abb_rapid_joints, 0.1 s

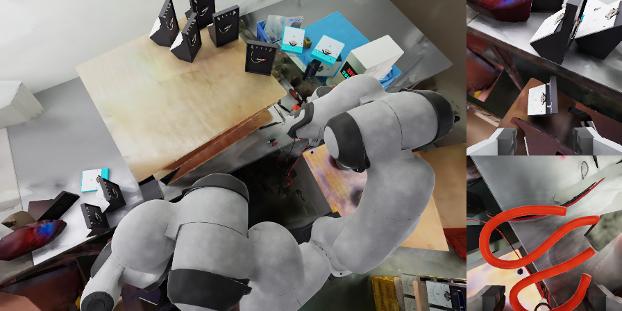R joints 10 26 -25 -143 19 164 -48, 422 -313 44, -5 -9 -99, 88 -48 0, 63. L joints 10 26 47 -133 -84 152 144, 273 611 126, 37 20 -91, 47 -88 0, 46. Camera 157 209 1014, 30 -15 -94, -45 -89 0
T_ROB_R: MoveAbsJ [9.6,26.1,-25.5,-142.8,18.7,164.2,-48.3], vmax, fine, tool0;
T_ROB_R: g_MoveTo 62.6;
T_ROB_L: MoveAbsJ [10.4,26.2,46.8,-132.9,-84.2,151.9,144.4], vmax, fine, tool0;
T_ROB_L: g_MoveTo 46.2;

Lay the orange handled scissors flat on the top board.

T_ROB_R: MoveAbsJ [10.2,25.9,-25.9,-142.7,18.3,163.9,-47.9], vmax, fine, tool0;
T_ROB_R: g_MoveTo 60.5;
T_ROB_L: g_MoveTo 47.2;
